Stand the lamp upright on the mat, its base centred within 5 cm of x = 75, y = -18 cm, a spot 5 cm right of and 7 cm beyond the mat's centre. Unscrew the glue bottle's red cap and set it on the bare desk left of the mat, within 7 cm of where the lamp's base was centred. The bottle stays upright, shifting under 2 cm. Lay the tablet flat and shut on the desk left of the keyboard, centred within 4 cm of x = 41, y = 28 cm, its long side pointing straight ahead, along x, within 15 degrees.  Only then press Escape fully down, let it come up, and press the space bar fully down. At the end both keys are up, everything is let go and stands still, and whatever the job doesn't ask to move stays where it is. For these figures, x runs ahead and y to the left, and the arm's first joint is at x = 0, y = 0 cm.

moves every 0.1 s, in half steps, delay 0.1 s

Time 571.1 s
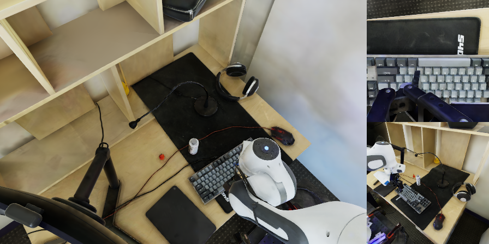C562 R557742310500600500416499446088e603606228

R497498503
hold
hold
hold
hold
hold
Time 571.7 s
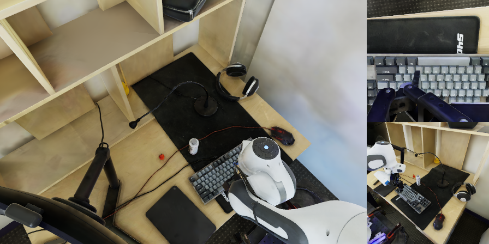C562 R556742311499600500416499446088e603606228

hold
hold
hold
hold
hold
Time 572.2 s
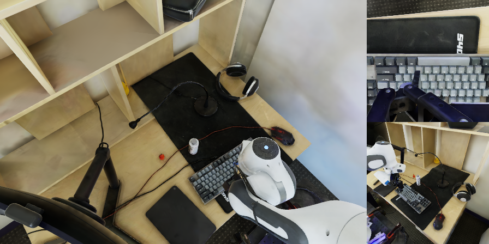C562 R556742311499600500416499446088e603606228

hold
hold
hold
hold
hold
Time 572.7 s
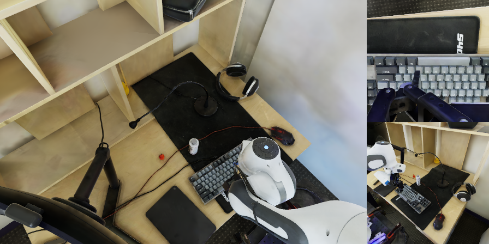C562 R556742311499600500416499446088e603606228

done
